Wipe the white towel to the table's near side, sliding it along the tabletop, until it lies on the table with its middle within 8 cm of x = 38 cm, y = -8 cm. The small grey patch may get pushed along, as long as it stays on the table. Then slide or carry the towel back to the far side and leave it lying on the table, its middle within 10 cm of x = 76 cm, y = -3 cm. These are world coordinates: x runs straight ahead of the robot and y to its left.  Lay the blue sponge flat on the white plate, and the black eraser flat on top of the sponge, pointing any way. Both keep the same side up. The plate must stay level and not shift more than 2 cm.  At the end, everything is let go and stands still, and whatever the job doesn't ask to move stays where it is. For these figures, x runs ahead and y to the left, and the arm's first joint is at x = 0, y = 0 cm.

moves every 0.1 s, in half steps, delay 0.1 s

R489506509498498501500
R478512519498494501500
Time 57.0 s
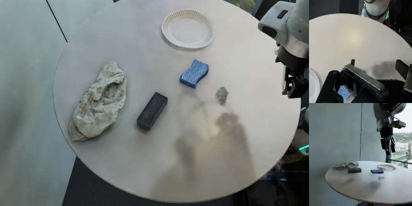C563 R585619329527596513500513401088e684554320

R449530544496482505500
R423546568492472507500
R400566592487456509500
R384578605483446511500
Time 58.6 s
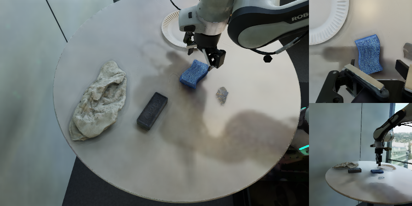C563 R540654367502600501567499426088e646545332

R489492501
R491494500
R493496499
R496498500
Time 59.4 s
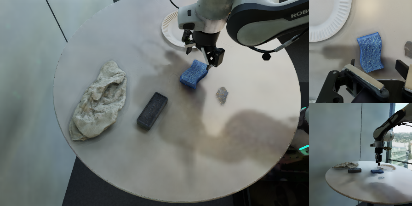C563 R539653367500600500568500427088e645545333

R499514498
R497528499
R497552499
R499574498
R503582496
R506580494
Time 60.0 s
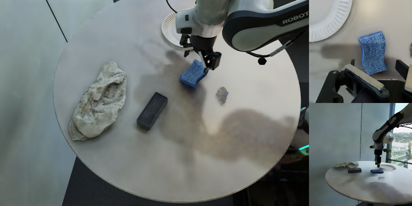C563 R537658367500600500568500427088e642545333

R507566496
R507554496
R507538496
R507528496
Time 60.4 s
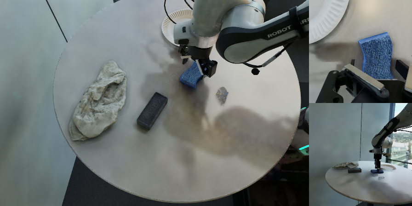C563 R537668367501600500568500427088e636546333

R509518495
R509510495
R509506495
R508506493
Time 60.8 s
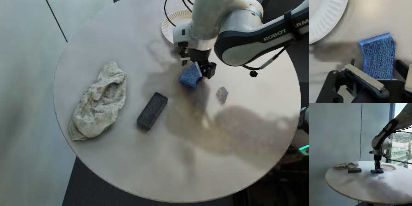C563 R537670368501600500568500427088e635546333

R508506493
R508506493
R509504495
R507502496
R505500497
R504498498
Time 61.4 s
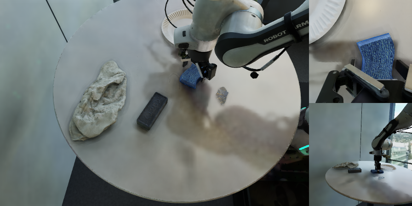C563 R538671367501600500568499427088e635546333

R502496499
R502494499
R502494499
R502496499
hold
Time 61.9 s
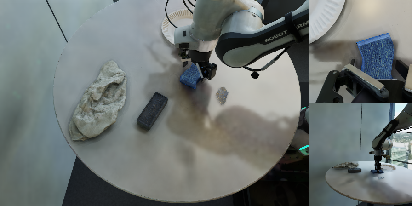C563 R538671367500600500568500427088e635546333

hold
hold
hold
hold
R500500500500502500460
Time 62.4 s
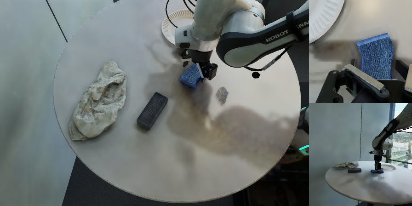C563 R538671367500600500568500427088e636546333

R500498500500502500460
R500498500500502500460
R500496500500502500460
R500496500500502500460
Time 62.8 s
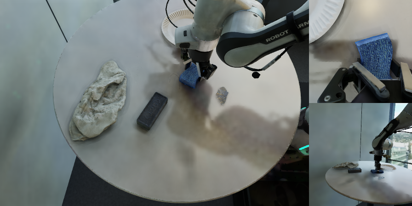C563 R538671367500600500568500427061e636546333

R500496500500502500460
R503498501502502499460
R503496501501502497460
R503480501
